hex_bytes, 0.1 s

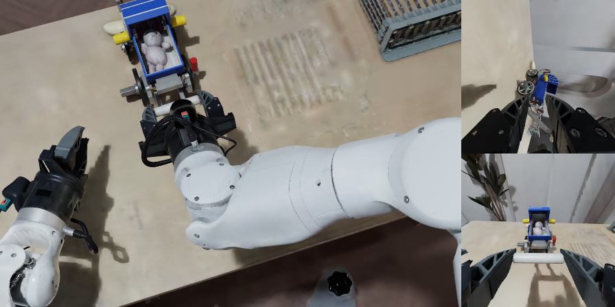R -87 839 407, -29 48 83, 94 -1 34, 76. L -246 884 367, 21 23 95, -6 -97 25, 27. Camera 1003, 0 93 36, 100 0 0

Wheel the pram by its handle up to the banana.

800800800800800800000800800800800800800AD4
